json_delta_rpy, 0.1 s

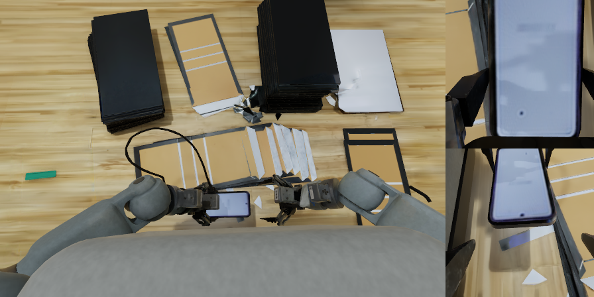R 157 -118 175, 0 69 -72, 100 -1 -1, 101. L 155 15 133, 0 -53 -85, -100 1 -1, 84. Camera 96 24 946, 30 -4 -95, -4 -100 3

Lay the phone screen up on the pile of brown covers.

{"right": {"position": {"x": 0.2, "y": 3.1, "z": -1.3}, "rotation": {"roll": -0.2, "pitch": 0.0, "yaw": -0.1}}, "left": {"position": {"x": 1.2, "y": -2.5, "z": -0.6}, "grip": 0.41}}
